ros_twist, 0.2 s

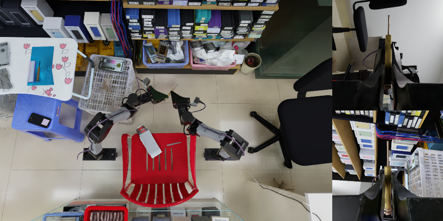R 347 -72 669, 98 19 0, 2 -13 -99, 10. L 330 -29 663, 35 -93 12, -2 13 99, 11. Camera -16 -5 1738, 23 -2 -97, 0 -100 2

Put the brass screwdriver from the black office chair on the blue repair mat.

right_twist: {linear: {x: 0.000, y: 0.000, z: 0.004}, angular: {x: 0.01, y: -0.01, z: -0.01}}
right_gripper: {position: 0.000}
left_twist: {linear: {x: 0.004, y: -0.004, z: -0.006}, angular: {x: 0.03, y: 0.05, z: 0.00}}
left_gripper: {position: 0.000}
